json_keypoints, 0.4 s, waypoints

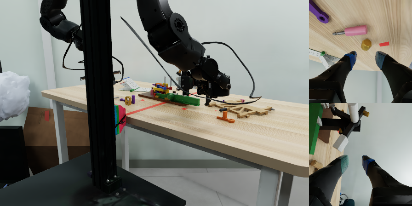R 334 -174 119, 75 66 -4, 0 5 100, 24. L 188 231 45, 33 38 -86, -88 46 -13, 37. Camera -400 -547 230, 75 61 -25, 63 -77 0
{"right": {"points": [243.2, -252.5, 123.6, 333.6, -174.8, 97.4, 333.6, -172.4, 141.2]}, "left": {"points": [148.5, 184.6, 148.3, 162.9, 243.7, 41.0, 212.7, 217.4, 48.3]}}

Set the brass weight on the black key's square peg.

{"right": {"points": [243.2, -253.1, 124.4, 334.1, -176.2, 98.4, 334.3, -173.9, 141.0]}, "left": {"points": [147.7, 184.4, 146.4, 160.7, 244.0, 39.2, 210.8, 217.4, 45.7]}}
